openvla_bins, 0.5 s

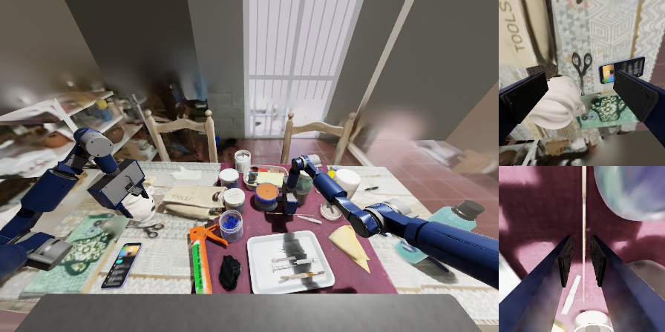R 180 229 810, 0 77 64, 6 -63 77, 21. L -443 155 632, 0 77 64, -15 63 -76, 86. Base. Camera 719, 1 -78 -63

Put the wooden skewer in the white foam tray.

128 134 132 128 128 128 56 128 128 128 128 128 128 255 128 128 128
